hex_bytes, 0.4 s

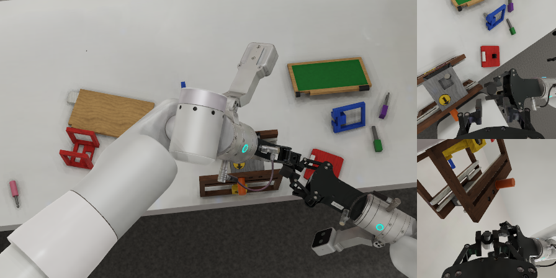R 139 933 337, -87 -14 48, -40 -36 -84, 17. L 108 878 338, 47 86 18, 86 -41 -31, 33. Camera 1060, 0 92 39, 100 0 0

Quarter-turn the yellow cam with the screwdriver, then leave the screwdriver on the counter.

7F984282D7D97AD6CBFFF800800800800800800874
